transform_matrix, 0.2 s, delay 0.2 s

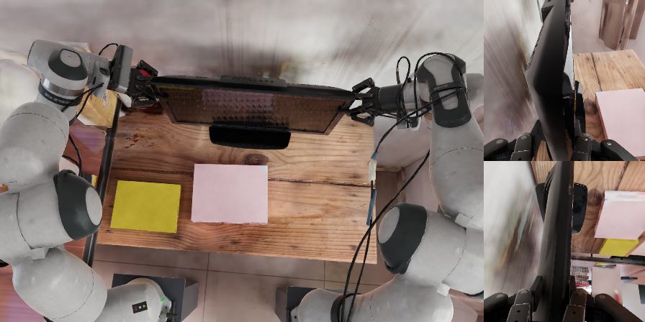R 600 -285 366, 6 82 -57, -100 2 -8, 35. L 608 236 367, 3 -82 -57, -100 2 -8, 39. Camera 135 -24 1401, 26 2 -97, 7 -100 0
right matrix: 0.054 -0.997 0.059 0.600 -0.578 0.017 0.816 -0.285 -0.814 -0.079 -0.575 0.366; gripper: 0.035
left matrix: -0.073 -0.997 0.030 0.608 -0.573 0.018 -0.819 0.236 0.816 -0.077 -0.573 0.367; gripper: 0.039

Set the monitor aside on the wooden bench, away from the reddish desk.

right matrix: 0.056 -0.997 0.060 0.599 -0.574 0.017 0.818 -0.307 -0.817 -0.080 -0.571 0.367; gripper: 0.000
left matrix: -0.073 -0.997 0.027 0.607 -0.574 0.020 -0.819 0.211 0.816 -0.076 -0.573 0.367; gripper: 0.000
